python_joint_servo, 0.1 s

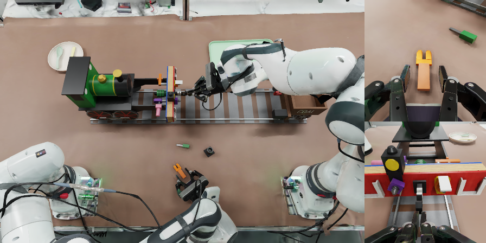R joints 60 19 -16 -127 110 140 -139, 389 -10 140, 2 81 -58, 100 -1 1, 4. L joints 29 -78 -124 -92 -18 98 -127, 34 29 17, 70 49 -51, 60 -80 5, 46. Camera -92 21 1039, 35 1 -94, 0 -100 -1
right.servo_j([1.043, 0.339, -0.273, -2.217, 1.914, 2.443, -2.422])
right.gripper.move(0.004)
left.servo_j([0.502, -1.367, -2.158, -1.607, -0.308, 1.711, -2.213])
left.gripper.move(0.046)

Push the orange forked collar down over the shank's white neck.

right.servo_j([1.040, 0.331, -0.273, -2.224, 1.910, 2.425, -2.425])
left.servo_j([0.501, -1.368, -2.157, -1.607, -0.308, 1.711, -2.211])
left.gripper.move(0.042)
